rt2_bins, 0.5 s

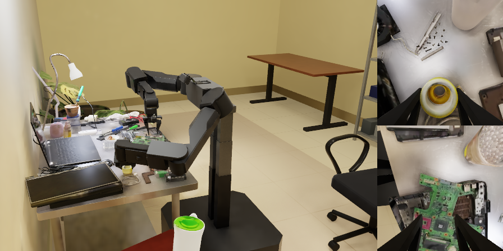R 369 -83 117, 2 18 -98, 99 -11 0, 44. L 548 132 41, -12 -48 -87, -97 25 -1, 48. Base. Camera 738 1658 806, -29 -89 -34, -95 31 0

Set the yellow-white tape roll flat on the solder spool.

0 128 128 128 128 128 128 141 128 128 128 128 128 128 97 128 128 128
